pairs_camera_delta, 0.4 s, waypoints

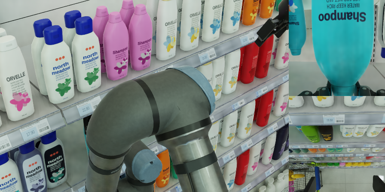R 357 -164 1189, -30 52 80, 78 -35 52, 87. L -159 40 1249, -55 -47 69, -83 31 -46, 35. Camera 941, 0 -83 -56

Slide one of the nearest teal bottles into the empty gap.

L: position x=-48 y=+27 z=-21 rotation rx=+0.0 ry=+0.2 rz=+0.1 grip=-35
